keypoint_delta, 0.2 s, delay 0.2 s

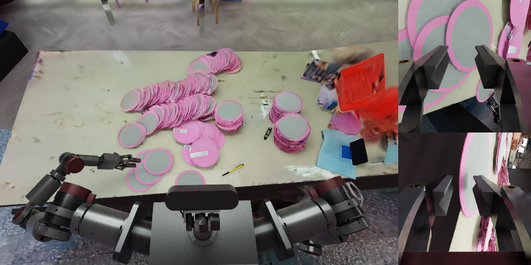R -17 1261 383, -58 44 68, -28 -90 33, 26. L -358 1179 532, 63 72 27, 66 -69 29, 33. Camera 1267, -1 85 52, 100 2 0

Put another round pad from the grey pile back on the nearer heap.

R497489502492476509504511495 L500500500503497502497503499
